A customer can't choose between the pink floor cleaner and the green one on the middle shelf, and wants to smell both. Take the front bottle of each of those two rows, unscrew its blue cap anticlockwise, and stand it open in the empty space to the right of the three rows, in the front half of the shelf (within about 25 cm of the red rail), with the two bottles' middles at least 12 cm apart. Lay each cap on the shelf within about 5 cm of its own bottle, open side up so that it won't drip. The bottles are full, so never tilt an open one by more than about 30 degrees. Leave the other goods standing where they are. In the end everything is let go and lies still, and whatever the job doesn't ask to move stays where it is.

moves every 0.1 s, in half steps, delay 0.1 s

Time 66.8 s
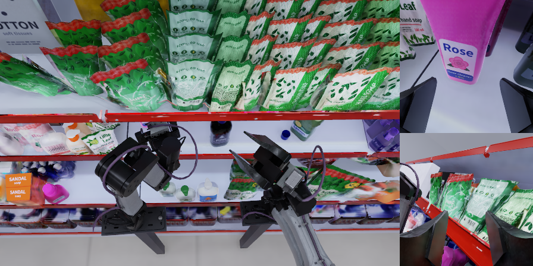C565 R525693333434426513560459569052 L461775387463513592593497538086

L494506494
L494506494
L494506494
L494506494
L494506494
L494506494
L496504494
L496504494
L498502496
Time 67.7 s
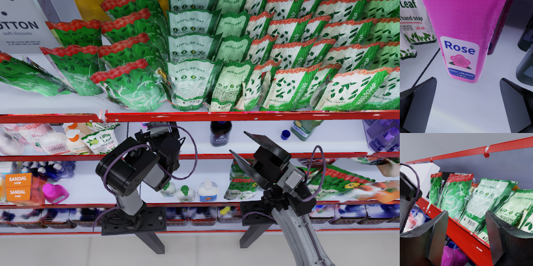C565 R525693333434426513560459569052 L460776386463513592593498538086

L498502496
hold
L498502496
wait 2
R496498508486492501506 L499498514500504502500
R491496516472484503506 L500496532500510502500
R487506529456482502500 L491496552500510502500
R482526549442480499500 L493492566504508500500
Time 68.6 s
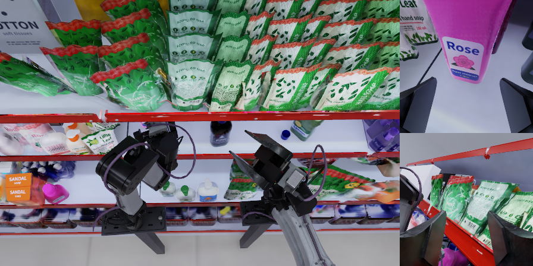C565 R525691333434426514557462572058 L457778388463516592593502537086

R475544559434482497500 L494484576506506498500
R471554561432482495500 L494480574508504498500
R465558558432484493500 L495478562510504496500
R463562556434488491500 L496482548508502498500
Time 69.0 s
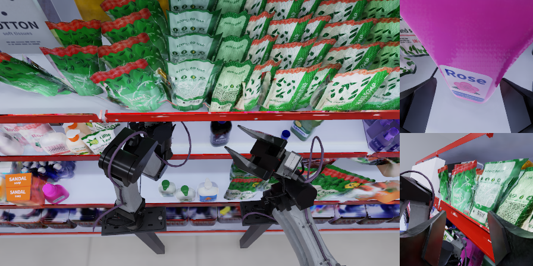C565 R521696339430434526549481585058 L453778397462517591592502538086

R461566552434492489500 L502484534508502498500
R461568550439496487500 L505480528508502496500
R464570544441498487500 L507480522508502496460
R464572540441502485500 L507482518508500496460
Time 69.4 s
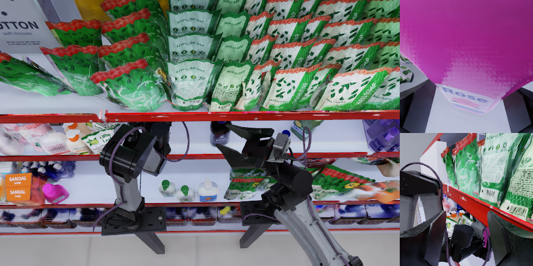C565 R515702344425445537542503591058 L453778400464517592593503536080

R466570530441502487500 L505466520516498495460
R469566520442502489500 L507448526524496491460
R473568515443504487500 L507444528524496491460
R473570511443506485500 L507440530524496491490
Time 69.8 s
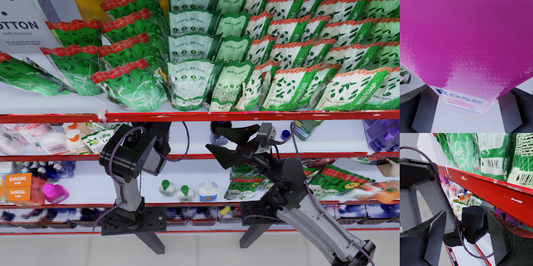C565 R508713347420465548540527587058 L453778400465517592593502536074

R476570501443506483500 L499414530533490490490
R480572493443506481500 L491388528539484488490
R493564490451506482500 L502376502543486486490
R501556488457508484500 L513366477549490484490
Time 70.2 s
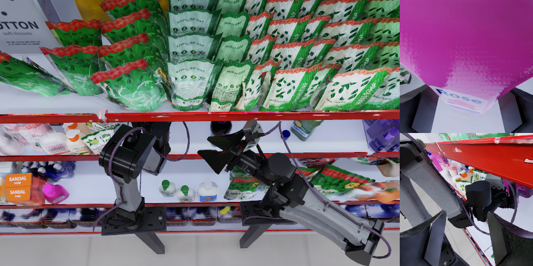C565 R504722345417485553543543579058 L453778400464517592593503536074

R505550486463506486500 L526362455553492481490
R503538488470504491500 L526380461549494482490
R507536486470504491500 L532390464547498478490
R509534478471502489500 L538396460547500476490
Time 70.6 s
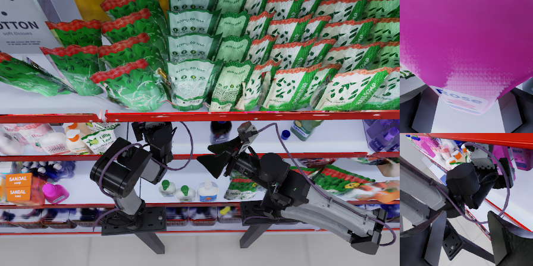C565 R504729343417502556549552570058 L456772392465512593594503535074

R510534468469498488500 L549398446545504472490
R509526476476500493500 L540400466546502470490
R513530475474498491500 L538408466539502472490
R518530469470496491500 L540420460533502476490
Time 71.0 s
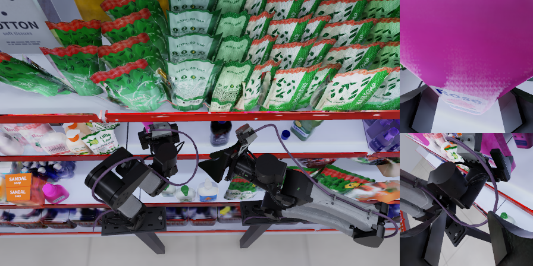C565 R505734340417515555552557563058 L464769383473508596596502527074

R522528459468492490500 L549432444527508477490
R516518465474492495500 L540432462527504475490
R520520461474490493500 L536436462523504477490
R526518455472490493500 L538442456519506483490
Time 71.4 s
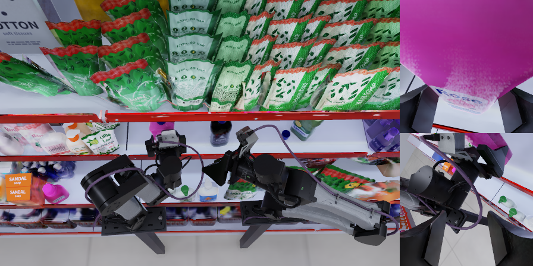C565 R508739337420529552557561555058 L472768375483506598598504517074

R533516450468490492500 L549448440515514487490
R524512457474490497500 L538450460513508483490
R526516457474490495500 L534456460511508483490
R528518457472492493500 L536464454507510486490
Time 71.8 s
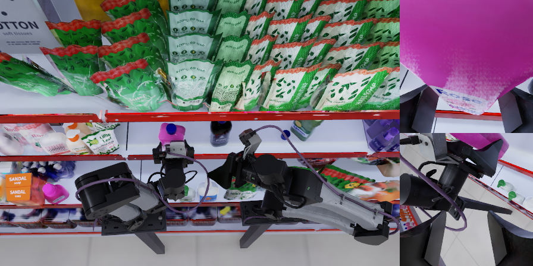C565 R512742333421540547561563548058 L479765367494503600600506506074

R534518456468492490500 L551468440507516486490
R528510463474494493500 L542468454505512484490
R528514465472494491500 L540476458503510482490
R526516459471494489500 L546482456501512482490
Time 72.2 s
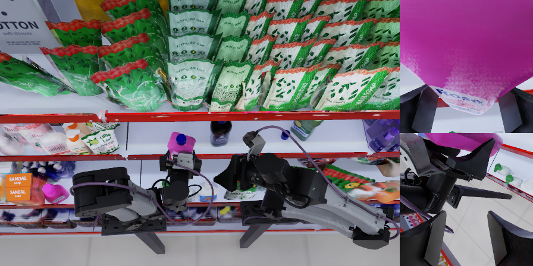C565 R517744329424549543565564541058 L487766358508504600599510492074

R528516459469494486500 L563484447501516478490
R522516463473494489500 L558482459499514476490
R522516465473496487500 L556492461497510476490
R524514467473496487500 L558498457495510472490
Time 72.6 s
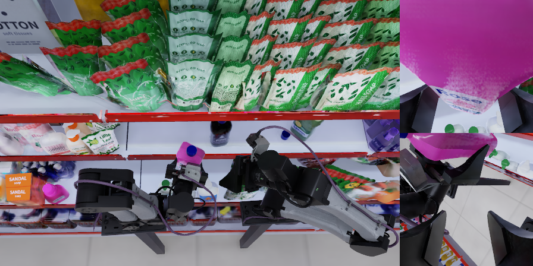C565 R521746327429559539570563532058 L494769351521505598597513479074

R526510467473496485500 L567512445493516476490
R519508471477496489500 L554502459495510476490
R516508467476494491500 L550508464493508476490
R516506467474498491500 L550518462491508480490
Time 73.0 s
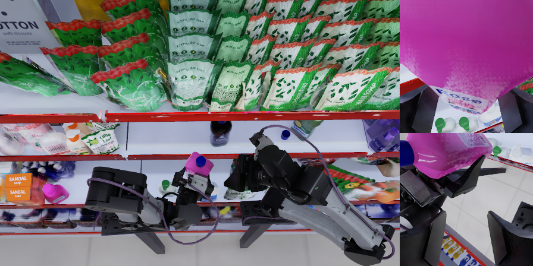C565 R525746326435568535576561522058 L500775344531509595594514468074

R517504471472504491500 L558532453491514484490
R513502475476504493500 L554520461491512482490
R513502477472510495500 L550524462493508484490
R511502477470514495500 L550526462493504484490
